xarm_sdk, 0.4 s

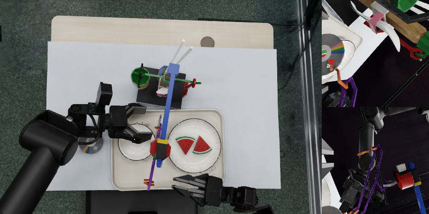R 126 -93 153, 27 95 18, 94 -21 -28, 13. L 295 -12 107, -2 -97 -25, -74 -15 65, 93. Camera 298 16 867, 6 -8 -100, 1 -100 8
right.set_servo_cartesian([126.1, -92.5, 153.2, -57.6, -70.8, -46.7])
right.set_gripper_position(107)
left.set_servo_cartesian([294.9, -12.5, 107.1, 111.2, -45.6, -16.7])
left.set_gripper_position(745)

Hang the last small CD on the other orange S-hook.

right.set_servo_cartesian([126.0, -92.7, 153.2, -57.6, -70.9, -46.7])
right.set_gripper_position(111)
left.set_servo_cartesian([297.0, 8.5, 111.8, 111.3, -45.5, -16.5])
left.set_gripper_position(749)
